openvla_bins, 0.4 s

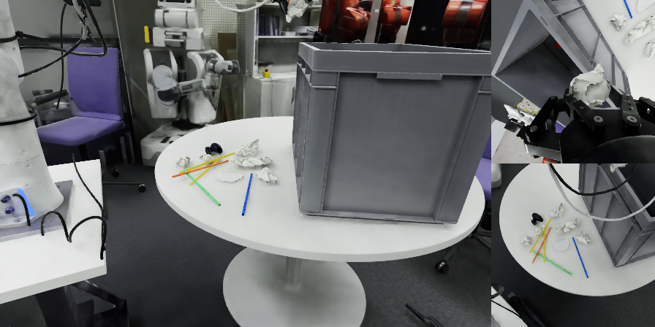R 137 -401 750, 46 76 45, -65 -5 76, 64. Camera 458, 0 -91 -41

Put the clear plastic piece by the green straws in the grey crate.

199 150 133 127 121 119 72
